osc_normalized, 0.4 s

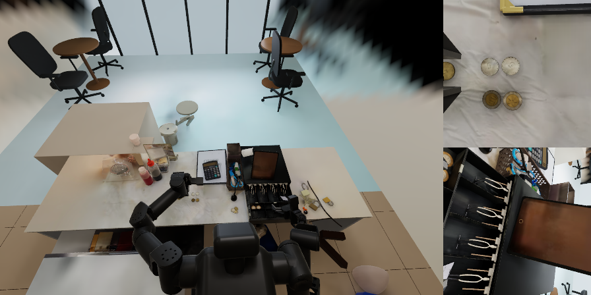R 366 -321 162, 81 23 -55, 28 -96 1, 107. L 503 266 51, 0 -1 -100, -100 -1 0, 32. Camera -89 47 1243, 64 -2 -77, -4 -100 0

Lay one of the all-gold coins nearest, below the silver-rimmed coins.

[0.000, 0.000, 0.000, 0.000, 0.000, 0.000, -1.00, -0.041, 0.225, 0.005, 0.000, 0.000, 0.000, 0.42]
